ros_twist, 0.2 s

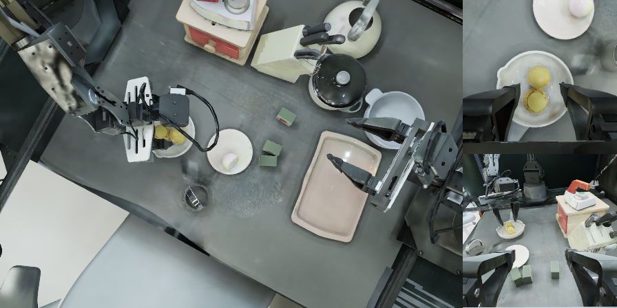R 5 -135 195, 3 94 -35, 99 -6 -9, 60. L -113 161 66, 10 -39 -91, -86 -50 12, 47. Camera -123 10 725, 4 2 -100, 46 -89 0

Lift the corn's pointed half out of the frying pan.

right_twist: {linear: {x: 0.000, y: 0.000, z: 0.000}, angular: {x: 0.00, y: 0.00, z: 0.00}}
right_gripper: {position: 0.060}
left_twist: {linear: {x: 0.002, y: -0.010, z: -0.034}, angular: {x: 0.11, y: 0.08, z: -0.07}}
left_gripper: {position: 0.047}
